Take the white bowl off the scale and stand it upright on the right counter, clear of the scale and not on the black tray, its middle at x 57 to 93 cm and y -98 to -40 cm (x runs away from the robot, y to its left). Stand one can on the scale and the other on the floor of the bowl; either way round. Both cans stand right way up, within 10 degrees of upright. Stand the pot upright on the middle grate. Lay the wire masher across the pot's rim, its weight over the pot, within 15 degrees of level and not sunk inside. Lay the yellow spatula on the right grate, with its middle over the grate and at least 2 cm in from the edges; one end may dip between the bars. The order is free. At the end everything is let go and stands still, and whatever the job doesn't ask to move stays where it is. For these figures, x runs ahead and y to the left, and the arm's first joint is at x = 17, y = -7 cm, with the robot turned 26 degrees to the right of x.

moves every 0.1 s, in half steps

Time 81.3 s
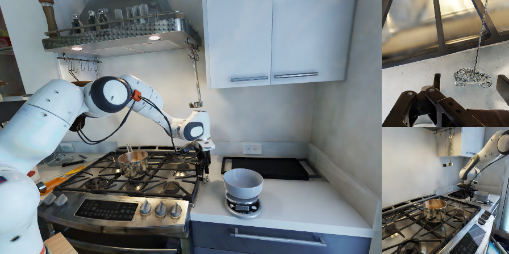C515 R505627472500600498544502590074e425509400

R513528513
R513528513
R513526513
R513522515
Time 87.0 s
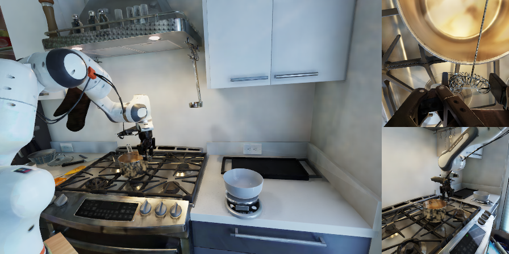C515 R429604496498600500537501593056e395487393

R499502488500502496515
R499494493500502496506
R498488495
R497466496
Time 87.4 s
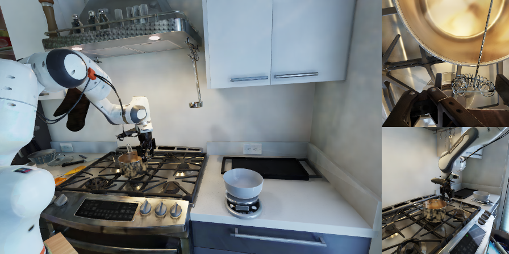C515 R429606495500600499538501592071e395487393

R498446495
R499428493
R499420488
R500418487
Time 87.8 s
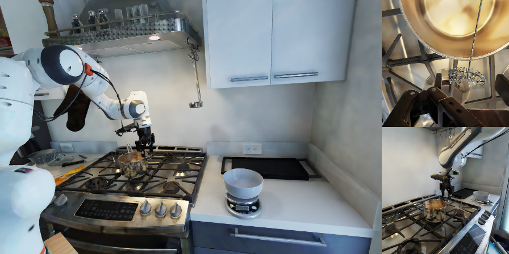C515 R429597496501600501538498592071e394485390

R499420488
R500442491
R502464492
R504484493
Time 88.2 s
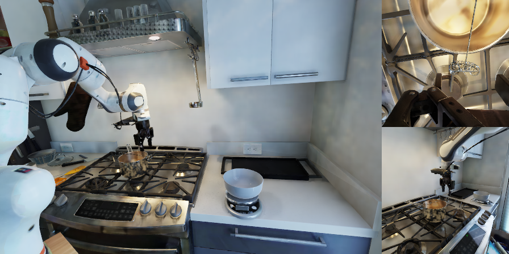C515 R428590495501600502538498592071e394482387

R504494493
R504496497
R502496501
R501498503
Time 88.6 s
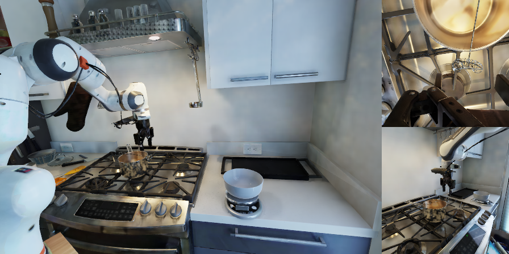C515 R429589494501600500538500592071e394482386

hold
R501502503
R501504503
R501504503
R501504503
R501502503
hold
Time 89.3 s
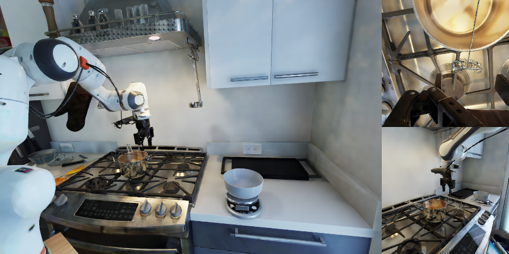C515 R429589494501600499538500592071e394482387

hold
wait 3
R546506492502508501500e512502499
R668516462508534497500e540506500
R824530404517568493500e579512494
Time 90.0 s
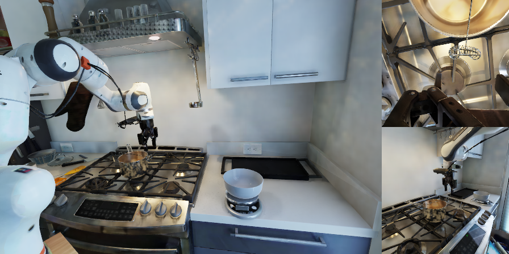C515 R441589492503600500546499589071e397483387

R786528414516562495500e570510494
R856534339520580492500e591514483
R726524386516556495500e561508485
R770524323520570487500e571508475
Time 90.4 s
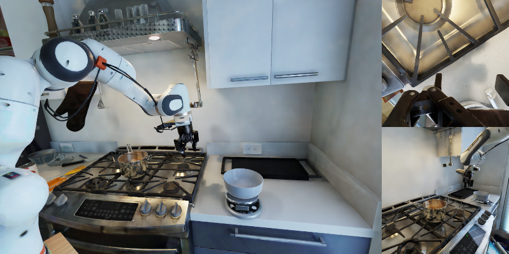C515 R488592472508600504572491569071e408485386

R675516377516550490500e546504480
R701514327515558487500e554506473
R662510344512550488500e545504473
R607508392511536492500e530502479
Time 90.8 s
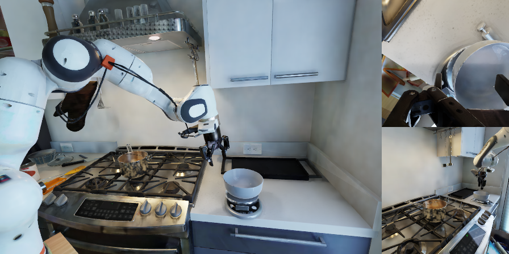C515 R521594446517598505587483547071e416486383

R548508448509522495500
R504508497510510498500
R488508516507506499500
R486508515507504499500
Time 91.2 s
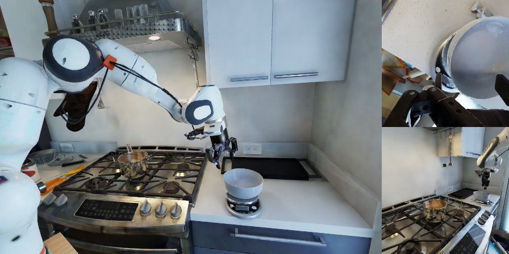C515 R528594439519598505590481540071e419486381

R491508509507504499500
R494506504507504499500
R496502498
R497498496
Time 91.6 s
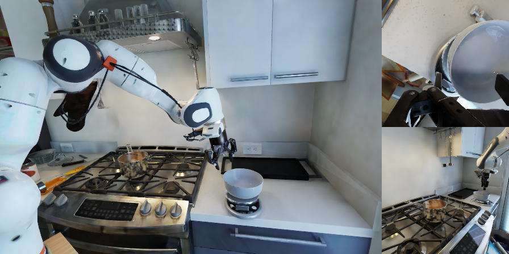C515 R527596440520598507590479538071e418486382

R496494498
R496494498
R496492498
R496494498
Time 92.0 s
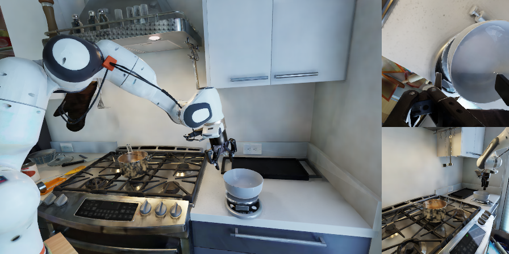C515 R527595440520598508590479537071e418486381

R496496498
R496498498
hold
hold
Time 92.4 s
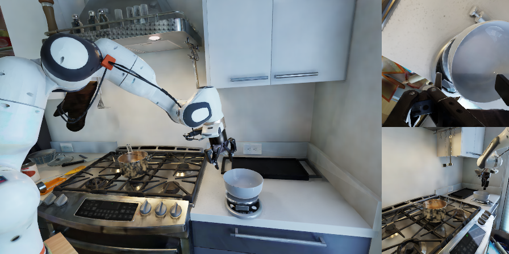C515 R527595440519598509590479537071e418486381

hold
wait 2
R499526493498500499473
R498554486498500499473
R500578482498500499476
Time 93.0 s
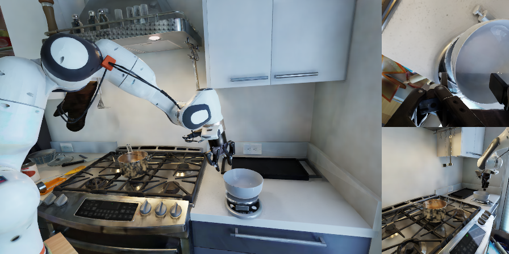C515 R526596439519598508590479537058e418486381

R505590485498498499486
R512572490
R517566497
R519558503
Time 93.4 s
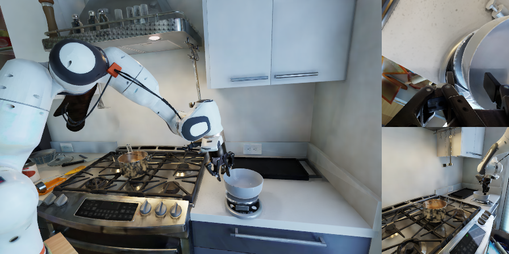C515 R525608436519598508591480537044e421489383

R520552505
R520548505
R521544506
R521536506
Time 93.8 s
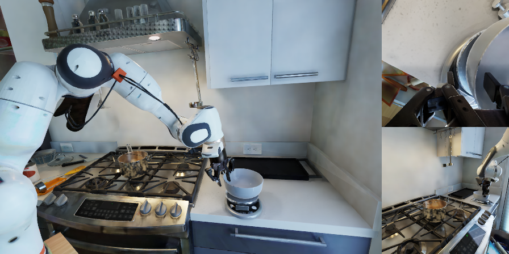C515 R525614436519598508591480537044e423491385

R522532509
R522530509
R523524512
R524524510
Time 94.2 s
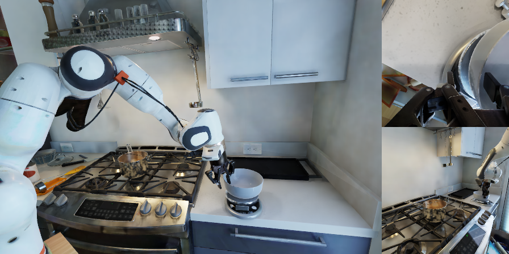C515 R525616436519598508591480537044e424492385

R524522510
R524522510
R524522510
R522520511
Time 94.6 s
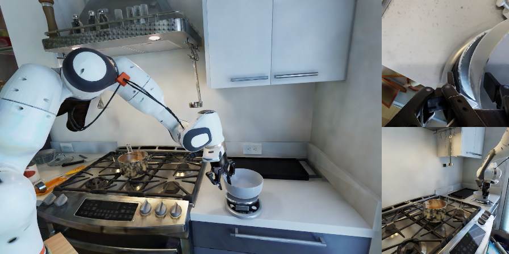C515 R526618436519598508591480537044e424493386

R522518511
R520516510501498498460
R520514510501498498460
R521514508501498498460
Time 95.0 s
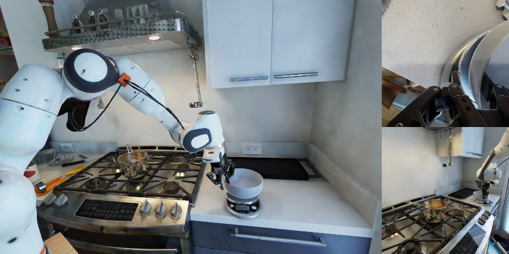C515 R526618437519598508590480537027e425494386

R521514508498500499468
R517514506498500499478
R509514504497500501488
R502512501497500501495
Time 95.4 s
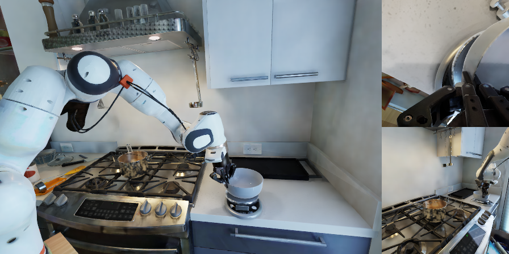C515 R528618438520598509590478537005e426495387

R499510497497500501495
R497510496499500502495
R497510496
R520484487
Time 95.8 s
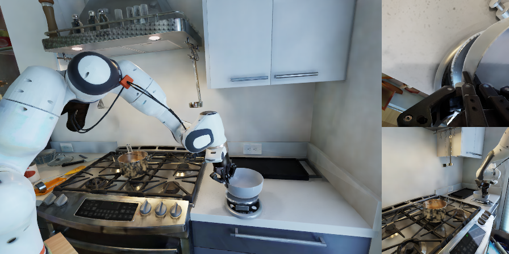C515 R529619438520598509590478537005e426495387

R541456480
R567458468
R587460463
R596468465
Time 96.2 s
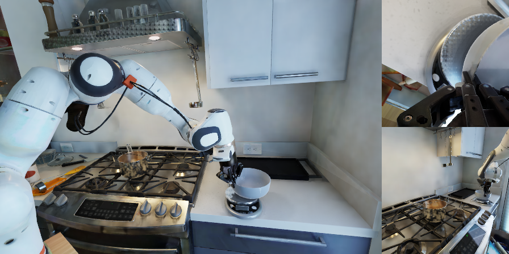C515 R537616433519598508590480538005e430497386

R598478468
R599482475
R596484483
R597484483
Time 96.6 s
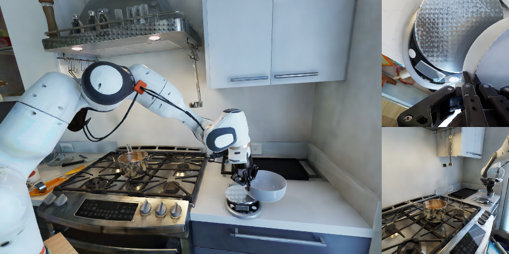C515 R550617426519598507591480537005e437503385

R597482483
R597480483
R598482482
R601484481
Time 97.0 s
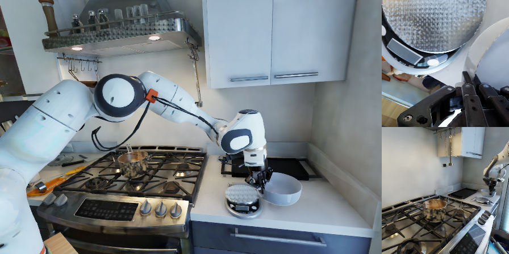C515 R563618421518598507591480537005e445511383

R596486483
R580506491
R563526500
R540534509
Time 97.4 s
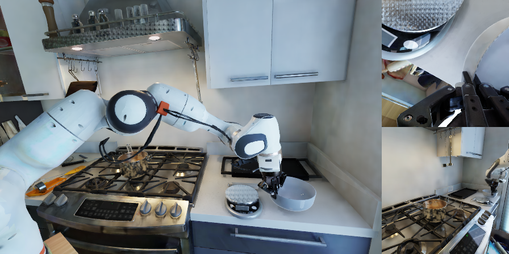C515 R573623417518598508591480537005e452521380

R524532514
R516516517
R514500516
R510498512
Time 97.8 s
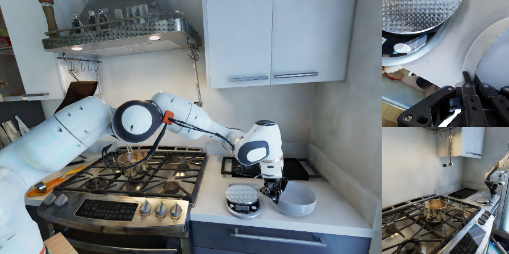C515 R575628418518598508590480538005e454527380

R507502508
R504506506
R504508506
R502508505
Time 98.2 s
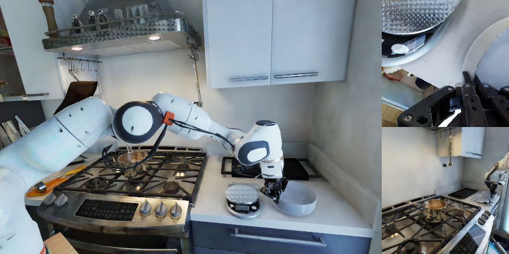C515 R575628419519598508590479538005e454527380

R503508504
R501508503
R501508503
R501508503498500499540
R501510503498500499540
R501510503498500499539
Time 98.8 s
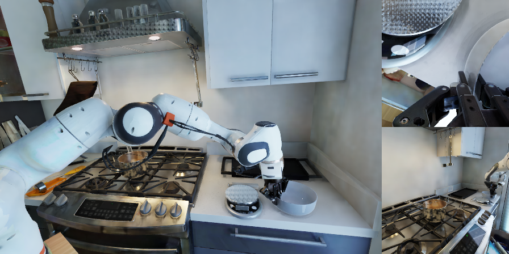C515 R575629419519598508590480538020e454528380

R503502504498500499529
R504490502501500498519
R504484502501500498510
R492444498
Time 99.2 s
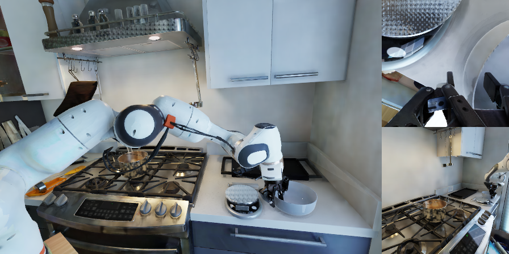C515 R576630420520598508590479538045e454529381

R479410492
R450390502499502502540
R417384510497502505540
R389408521495500506540
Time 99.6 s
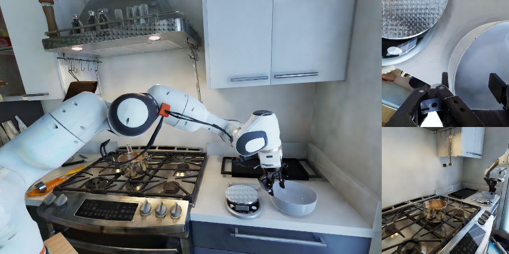C515 R575616423523597511589475538061e451521381

R374432525494502508531
R377456519494502508521
R384466514495504506512
R390468510494504504500
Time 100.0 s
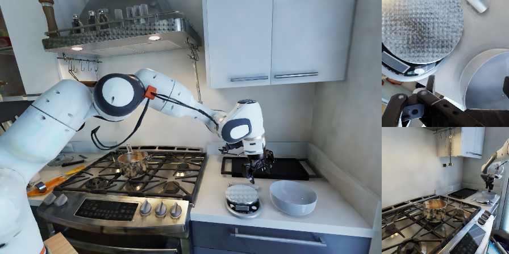C515 R562608431520597510589477539088e442509384

R398468508494504504500
R396464511495504502500
R396460516
R400460513
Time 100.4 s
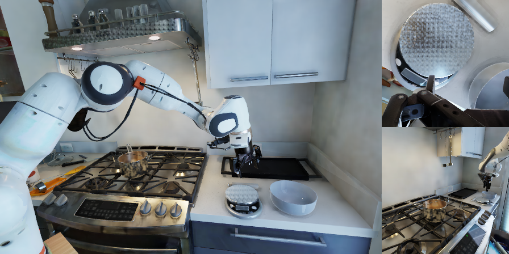C515 R552605436520598509590478539088e435502386

R400460513
R397460514
R403462510
R403462512
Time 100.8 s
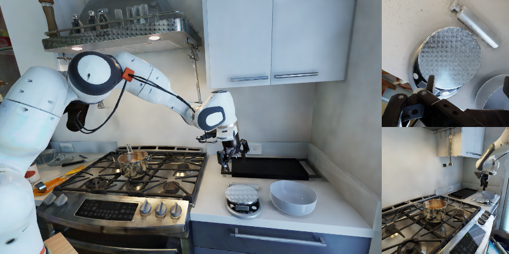C515 R540600443520598509590478539088e428496386

R402460514
R407462512
R404462513
R403462515
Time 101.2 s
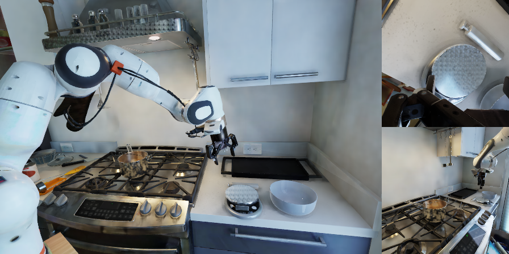C515 R529595450520598509590478539088e421490385

R410464511
R407464512
R408464510
R411466508
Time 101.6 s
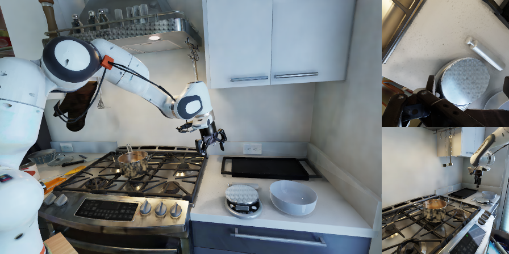C515 R518590456520597509589478539088e415486384

R430474497
R439478492
R446482487496504504500
R449482486496504504500
